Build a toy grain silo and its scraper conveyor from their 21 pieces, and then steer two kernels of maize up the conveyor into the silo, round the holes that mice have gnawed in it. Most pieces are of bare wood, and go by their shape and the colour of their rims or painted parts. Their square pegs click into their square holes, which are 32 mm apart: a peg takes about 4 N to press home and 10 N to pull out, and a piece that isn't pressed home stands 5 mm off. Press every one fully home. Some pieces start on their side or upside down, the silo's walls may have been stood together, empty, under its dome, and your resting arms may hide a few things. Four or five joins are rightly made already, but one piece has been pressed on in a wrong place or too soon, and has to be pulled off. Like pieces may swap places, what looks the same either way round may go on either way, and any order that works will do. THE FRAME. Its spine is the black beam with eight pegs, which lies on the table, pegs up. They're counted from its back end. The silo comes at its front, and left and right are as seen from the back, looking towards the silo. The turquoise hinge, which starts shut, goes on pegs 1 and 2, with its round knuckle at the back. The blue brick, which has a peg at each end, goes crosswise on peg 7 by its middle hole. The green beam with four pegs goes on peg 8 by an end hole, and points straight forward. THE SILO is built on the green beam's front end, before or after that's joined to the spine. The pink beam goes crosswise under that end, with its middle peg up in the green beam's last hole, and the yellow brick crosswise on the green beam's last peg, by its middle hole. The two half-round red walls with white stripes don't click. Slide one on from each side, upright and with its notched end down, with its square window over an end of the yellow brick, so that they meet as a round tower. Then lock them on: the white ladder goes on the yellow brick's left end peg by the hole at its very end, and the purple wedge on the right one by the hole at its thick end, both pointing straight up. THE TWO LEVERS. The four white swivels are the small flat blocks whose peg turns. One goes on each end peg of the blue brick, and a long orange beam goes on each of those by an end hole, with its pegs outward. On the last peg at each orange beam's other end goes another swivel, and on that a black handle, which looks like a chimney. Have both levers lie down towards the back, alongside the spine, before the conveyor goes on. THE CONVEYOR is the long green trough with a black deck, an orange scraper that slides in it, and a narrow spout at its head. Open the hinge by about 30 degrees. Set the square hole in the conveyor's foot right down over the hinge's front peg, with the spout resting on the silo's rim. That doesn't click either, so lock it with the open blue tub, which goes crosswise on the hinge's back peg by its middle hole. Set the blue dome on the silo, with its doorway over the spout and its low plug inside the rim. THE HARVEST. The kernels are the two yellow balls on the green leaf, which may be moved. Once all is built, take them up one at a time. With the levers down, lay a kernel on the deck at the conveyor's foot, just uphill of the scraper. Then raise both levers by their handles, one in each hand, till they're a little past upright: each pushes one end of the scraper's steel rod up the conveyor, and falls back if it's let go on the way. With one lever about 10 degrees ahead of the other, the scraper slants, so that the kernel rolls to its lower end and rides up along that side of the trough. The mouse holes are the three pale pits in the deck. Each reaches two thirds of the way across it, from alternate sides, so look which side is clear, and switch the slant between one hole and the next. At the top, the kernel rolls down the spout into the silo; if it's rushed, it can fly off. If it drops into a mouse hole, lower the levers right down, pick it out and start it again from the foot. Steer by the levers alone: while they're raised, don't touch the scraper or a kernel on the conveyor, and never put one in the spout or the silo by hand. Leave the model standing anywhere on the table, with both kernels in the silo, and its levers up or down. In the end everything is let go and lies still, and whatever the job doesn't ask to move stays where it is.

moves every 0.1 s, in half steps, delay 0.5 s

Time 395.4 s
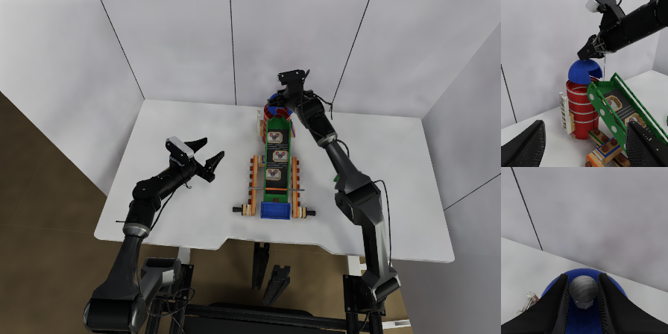C560 R529683427476551582596498529020 L479673366565517574575500434059

R504504502
R504504502
R504504502
R502506502
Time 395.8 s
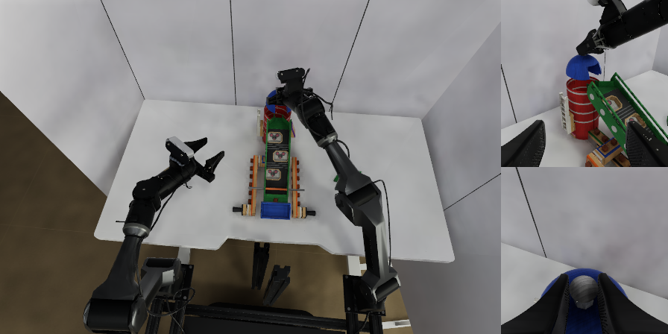C560 R529680427475549583596498529020 L479673366565517574575500434059

R502508502
R500506502
R500506502
R500504500
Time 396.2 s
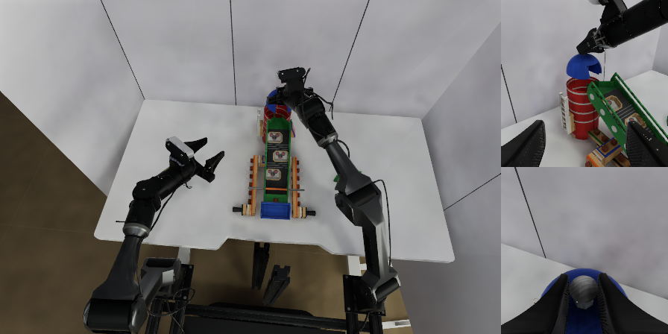C560 R529680427476550583596498529020 L479673366565517574575500434059

hold
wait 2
R498504498500504502490
R496506494502508502490
R493506492502512502490
